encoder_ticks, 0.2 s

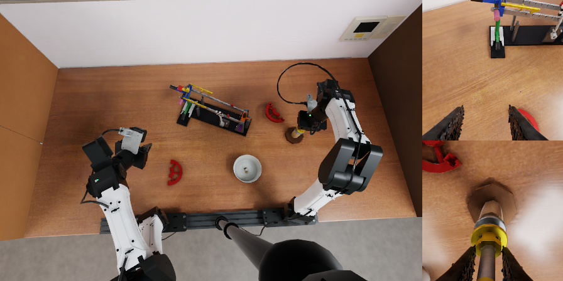R joints -16 109 83 -63 -2 -5, 341 -341 108, 1 2 -100, -19 -98 -2, 21. L joints 27 58 49 -46 36 40, 268 274 221, 67 -31 -67, -42 -91 1, 38. Camera 29 56 949, 31 -2 -95, -5 -100 0
1862,3285,2990,1326,2029,1987,21,2352,2711,2605,1520,2452,2502,38

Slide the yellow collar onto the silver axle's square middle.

1862,3282,2984,1327,2029,1987,49,2352,2711,2605,1520,2452,2502,38
